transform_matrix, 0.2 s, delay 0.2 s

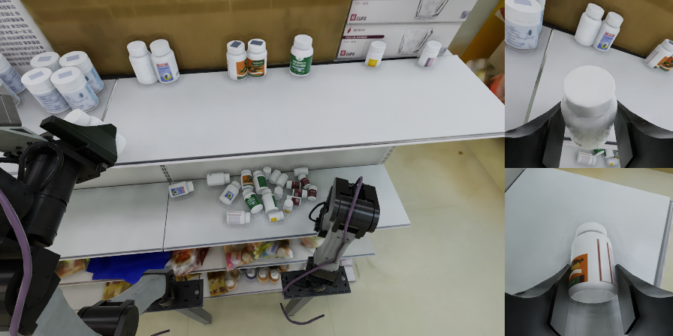R 240 -449 39, 36 -90 -27, -93 -37 1, 46. L 158 213 586, 100 -3 1, -3 -93 38, 49. Camera -162 -29 911, 57 -4 -82, -8 -100 -1
right matrix: 0.105 -0.928 0.357 0.240 -0.245 -0.372 -0.895 -0.449 0.964 0.006 -0.267 0.039; gripper: 0.046
left matrix: -0.002 -0.028 1.000 0.158 0.376 -0.926 -0.025 0.213 0.926 0.376 0.012 0.586; gripper: 0.049

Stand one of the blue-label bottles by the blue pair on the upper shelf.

right matrix: 0.089 -0.934 0.345 0.239 -0.217 -0.357 -0.909 -0.456 0.972 0.006 -0.235 0.044; gripper: 0.008
left matrix: -0.128 -0.137 0.982 0.204 0.246 -0.964 -0.102 0.198 0.961 0.229 0.157 0.623; gripper: 0.007
